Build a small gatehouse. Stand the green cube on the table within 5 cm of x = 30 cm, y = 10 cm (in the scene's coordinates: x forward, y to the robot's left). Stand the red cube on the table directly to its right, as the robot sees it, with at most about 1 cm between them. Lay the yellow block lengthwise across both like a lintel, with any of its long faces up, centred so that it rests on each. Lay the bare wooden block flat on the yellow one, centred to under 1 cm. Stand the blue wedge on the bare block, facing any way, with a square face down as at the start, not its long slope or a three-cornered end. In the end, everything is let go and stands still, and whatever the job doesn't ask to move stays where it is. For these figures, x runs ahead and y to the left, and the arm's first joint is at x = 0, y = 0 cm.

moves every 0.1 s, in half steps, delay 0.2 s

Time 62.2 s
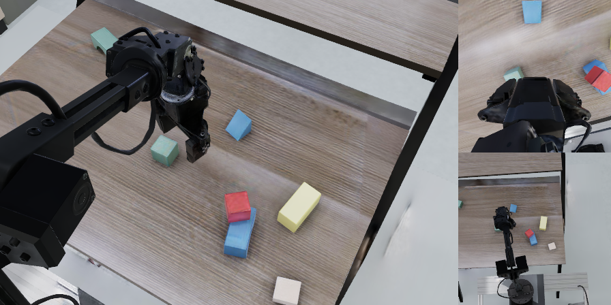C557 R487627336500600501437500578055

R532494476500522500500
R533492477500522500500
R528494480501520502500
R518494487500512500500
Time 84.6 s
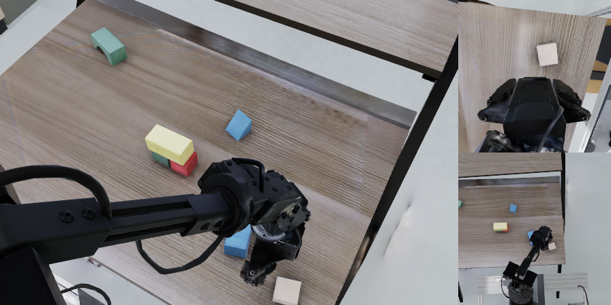C557 R512637299500600500538500592055

R527522460499488503500
R505538474499496506500
R497536488
R496528498
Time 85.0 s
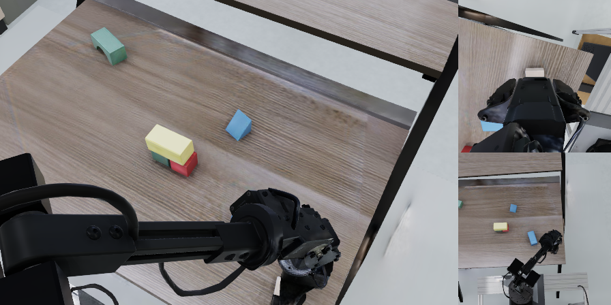C557 R519640291500600500525500597055

R498516501
R497508499
R498504501500500500467
R500502500500500500467
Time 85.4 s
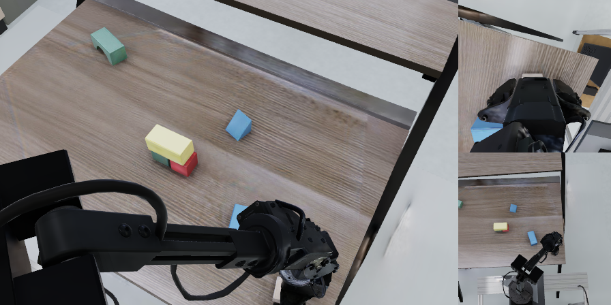C557 R519644290499600500524500597055

R500500500500500500481
R500500500500500500495
R498500501501500502495
R500500500500500500495
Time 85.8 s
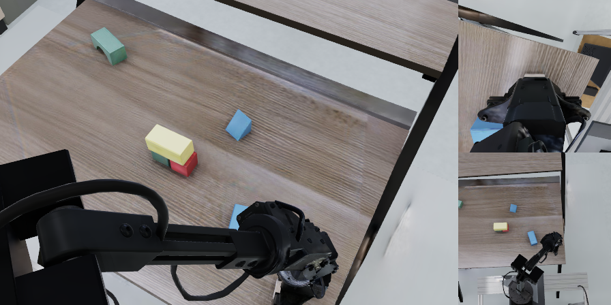C557 R519644290500600500524500597028

R506478501501500497505
R512458504
R511446503
R510440501501502494500
R504460500
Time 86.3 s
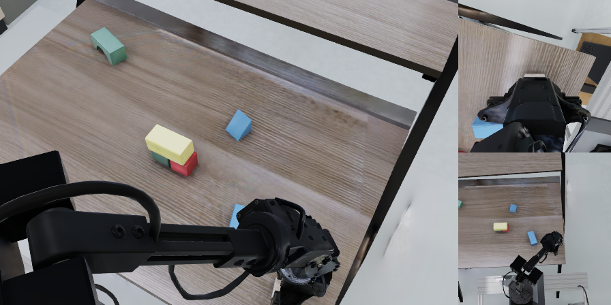C557 R518641290498600500524501597028

R504482500
R503492498
R502494499
R502494499
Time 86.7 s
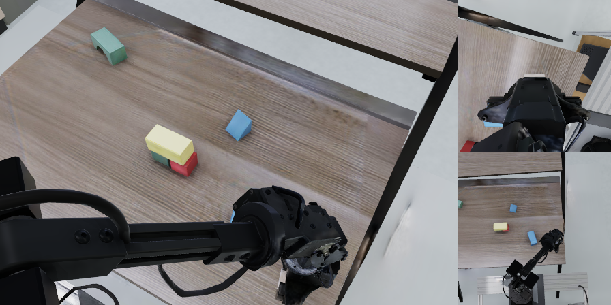C557 R519636291500600501524499597028

R502494499
R503496501
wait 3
R488486519500484500500
R475472539499468498500
R468466550501458497500
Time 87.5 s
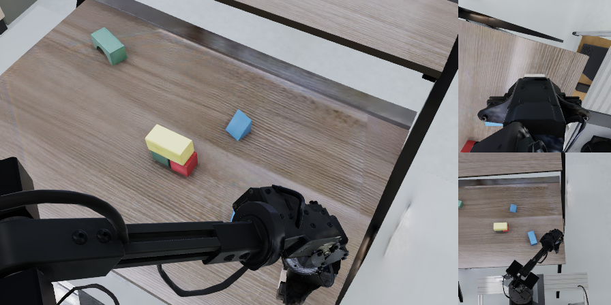C557 R519635291500600501524499597028

R461468555501456497500
R458472554501458497500
R457474557499456498500
R456478555499456498500
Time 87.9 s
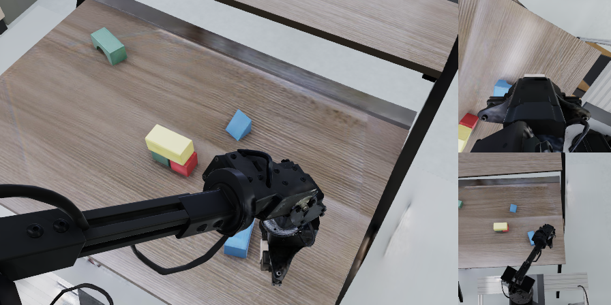C557 R513629300500600501500499600028

R455482556499456498500
R455486556498456501500
R455490556498456501500
R455492556497458499500
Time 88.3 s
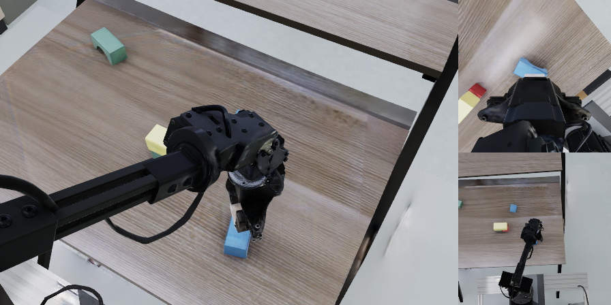C557 R504624310500600501473499596028

R453494557497456499500
R451496558497456499500
R450498556498458501500
R452502555498456501500
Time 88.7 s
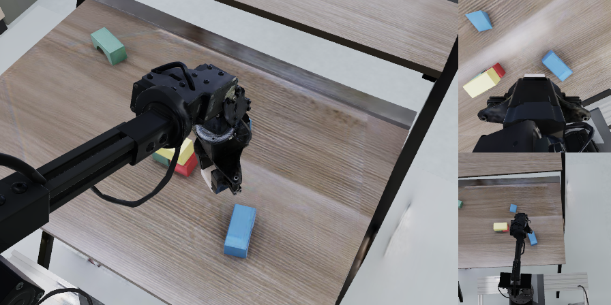C557 R497621320500600502450499587028

R452502555497456499500
R452508555497458499500
R454512552497460499500
R469510533497472499500
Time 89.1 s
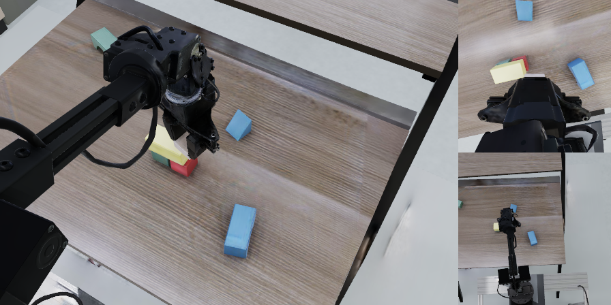C557 R487620332500600502426499567028

R478520525497480499500
R483526522499480498500
R485530521499482498500
R490520513502488499500
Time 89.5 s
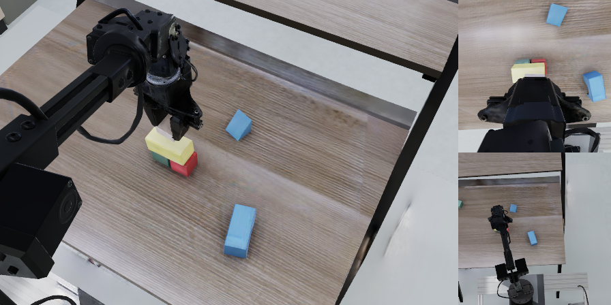C557 R482621338500600502417499555028

R495520503500492500500
R496520498497494499500
R495520496
R495522496496496500500
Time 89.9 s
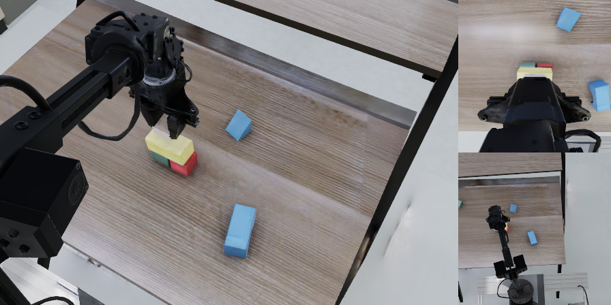C557 R480625340500600502413499549028

R494524494
R497522495
R498516497
R497514499
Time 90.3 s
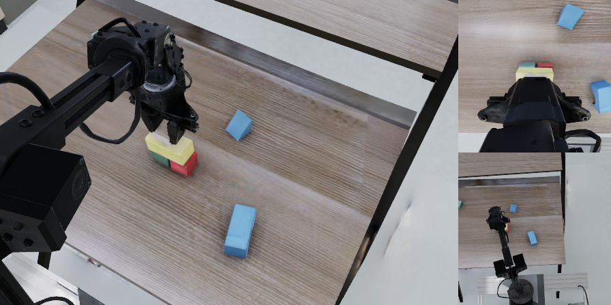C557 R480627340500600501413499549028

R497512499497496499516
R496510498497498499516
R497508499498498501510
R499506498
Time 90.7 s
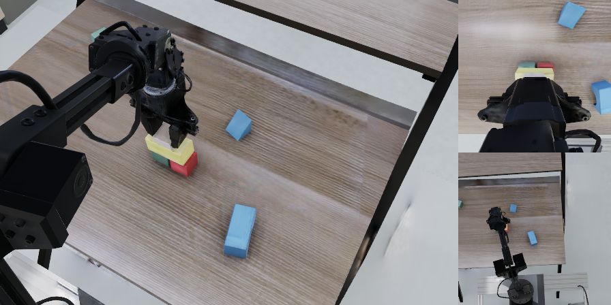C557 R480628340500600501413499549033

R497508499
R497508499
R497506499
hold
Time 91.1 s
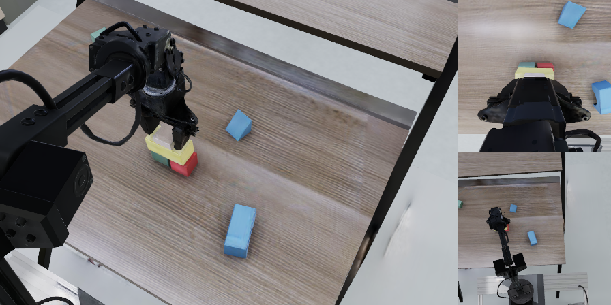C557 R480629339500600500413500548043

hold
hold
hold
R508472505500502500513
R513442510502504499513
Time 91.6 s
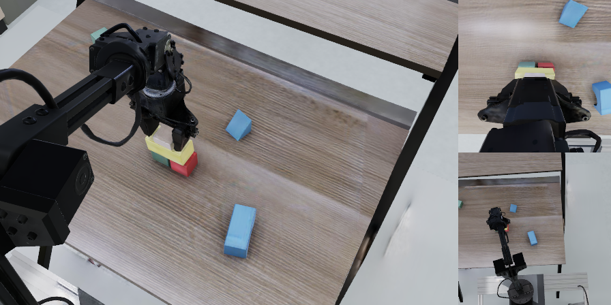C557 R480629339499600500412500548043

R522464524503504498507
R523494533504504500500
R524510528
R520516521
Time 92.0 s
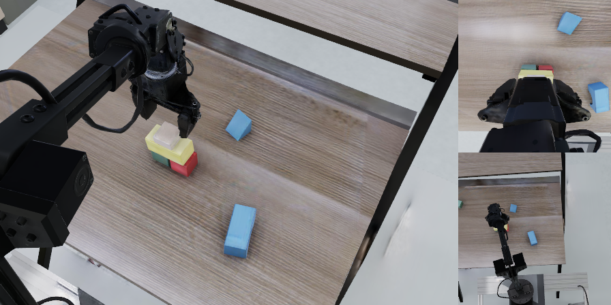C557 R481624343500600501412499548055

R516510518500504500500
R513508513
R510510508
R509510506
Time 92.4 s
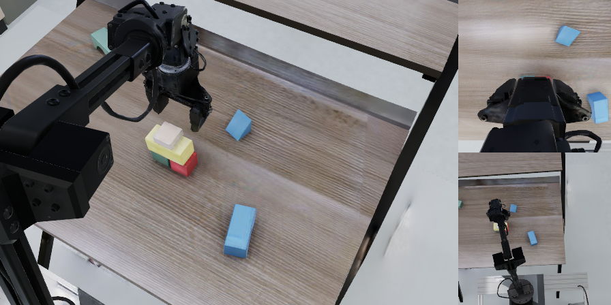C557 R484627347500600500413500549055

R508510509
R509510511502504499500
R510508508
R508502505
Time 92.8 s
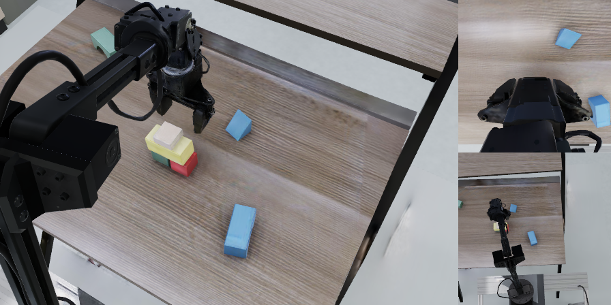C557 R485630348499600499413500549055

R505498504
R506496501
R506496501
R504496502
R504496502
R504498502
R503498501
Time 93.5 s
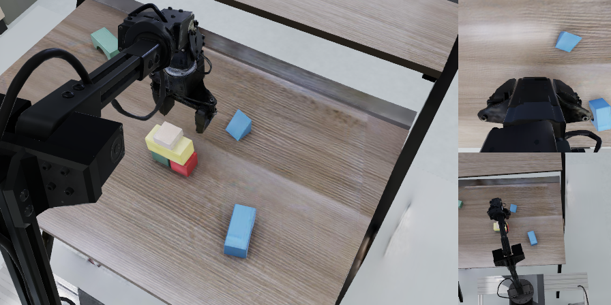C557 R485630348500600499413500550055

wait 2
R529498506498512501500
R558494514498524501500
R547498508498518501500
R545514505498516501500
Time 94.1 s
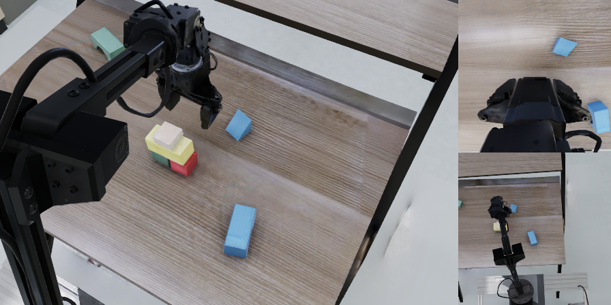C557 R487630350500600501414500551055

R556524510498522501500
R559528515498524501500
R550546509499522503500
R532560506501520502500
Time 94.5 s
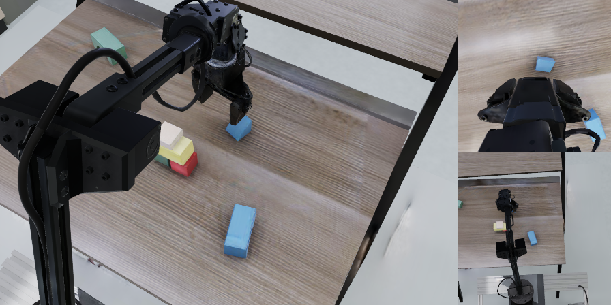C557 R500632354501600502424500565055

R508562498497512502500
R494552490493504504500
R493530493
R494516494
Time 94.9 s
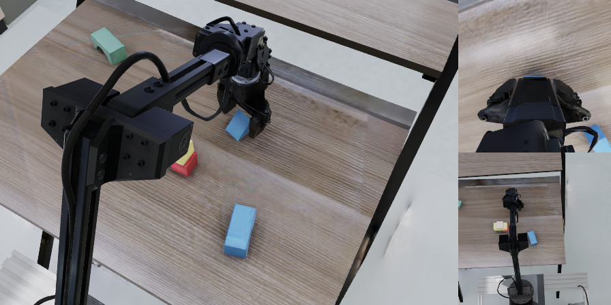C557 R506642354501600501431500573055

R496506498500500500494
R497504499500500500494
R496502498499500503488
R496502498499500503488
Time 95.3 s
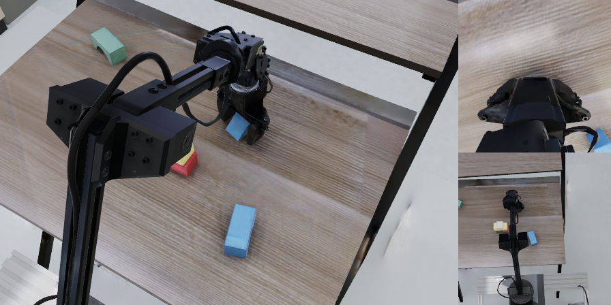C557 R506644354500600500431500573052

R496502498498500501488
R497502499498500501488
R497502499500500500488
R497500499500500500488
